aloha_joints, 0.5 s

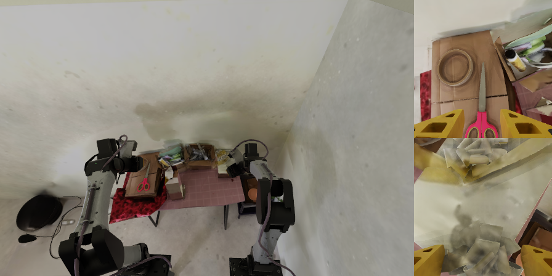R joints 0 108 72 -27 -21 -31, 442 -167 67, 43 37 -82, 60 -80 -5, 62. L joints 19 79 75 -49 16 14, 356 304 231, 64 -8 -76, -3 -100 7, 28. Camera -78 -51 879, 67 4 -74, 4 -100 -2
[0.331, 1.382, 1.317, -0.854, 0.288, 0.236, 0.30, 0.001, 1.886, 1.264, -0.470, -0.371, -0.533, 0.66]

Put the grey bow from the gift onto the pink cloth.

[0.334, 1.382, 1.322, -0.857, 0.290, 0.238, 0.30, -0.006, 1.856, 1.289, -0.480, -0.360, -0.538, 0.66]
